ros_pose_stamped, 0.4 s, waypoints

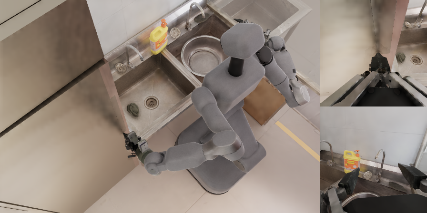R 304 -338 287, 94 35 -1, 34 -91 23, 87. L 157 619 263, 87 4 -49, -4 -99 -16, 0. Camera -335 768 1673, 32 -26 -91, -63 -77 0
right_pose: {position: {x: 0.3038, y: -0.3384, z: 0.2871}, orientation: {x: -0.681, y: -0.205, z: -0.702, w: 0.045}}
right_gripper: {position: 0.0872}
left_pose: {position: {x: 0.1567, y: 0.6194, z: 0.2632}, orientation: {x: -0.860, y: 0.061, z: -0.503, w: 0.060}}
left_gripper: {position: 0.0000}

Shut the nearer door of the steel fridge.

right_pose: {position: {x: 0.3040, y: -0.3383, z: 0.2878}, orientation: {x: -0.681, y: -0.205, z: -0.702, w: 0.045}}
right_gripper: {position: 0.0882}
left_pose: {position: {x: 0.1695, y: 0.6192, z: 0.2632}, orientation: {x: -0.860, y: 0.062, z: -0.503, w: 0.057}}
